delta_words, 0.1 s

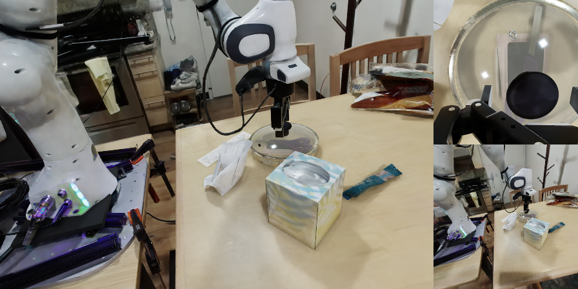R 130 409 682, 2 100 1, 38 -1 92, 88. Camera 478, -9 53 84, 99 17 0

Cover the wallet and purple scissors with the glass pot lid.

R left 2 up 19 near 1 tipaway 0
